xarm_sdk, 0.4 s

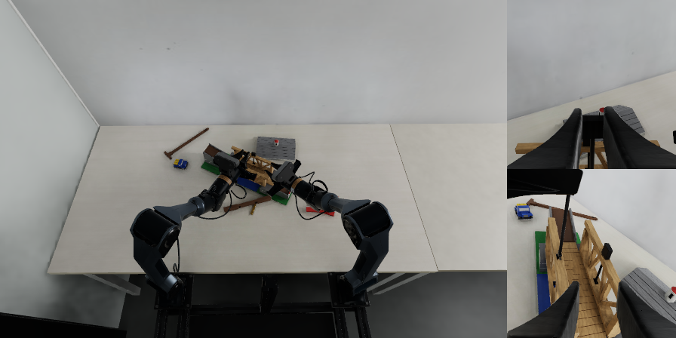R 392 -46 166, 72 63 -30, 70 -68 22, 30. L 419 53 222, 88 -46 -11, -46 -89 0, 17. Camera -170 17 1070, 53 0 -85, -1 -100 -1
right.set_servo_cartesian([391.9, -45.7, 166.3, 143.5, -68.2, 80.0])
right.set_gripper_position(252)
left.set_servo_cartesian([419.0, 52.8, 221.9, -179.1, -83.4, -28.4])
left.set_gripper_position(141)

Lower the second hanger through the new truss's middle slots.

right.set_gripper_position(256)
left.set_servo_cartesian([418.7, 55.2, 219.2, -178.7, -83.4, -28.9])
left.set_gripper_position(0)
